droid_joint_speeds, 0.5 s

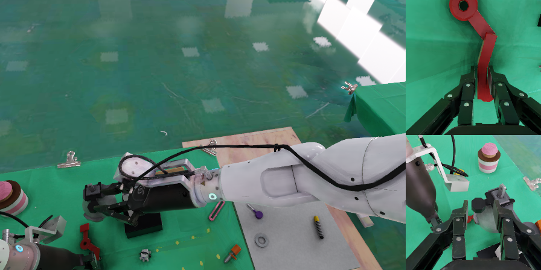R joints 104 -64 -134 60 32 -34 -42, 502 76 240, 28 82 -50, 95 -32 1, 35. L joints -96 68 134 -50 37 29 -100, 423 141 19, 10 -31 -94, 18 -93 33, 17. Camera 220 -48 763, 63 -19 -75, -20 -98 7

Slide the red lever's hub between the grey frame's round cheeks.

[0.00, 0.00, 0.00, 0.00, 0.00, 0.00, 0.00, 0.64, 0.00, 0.00, 0.00, -0.01, 0.00, -0.01, 0.00, 1.00]
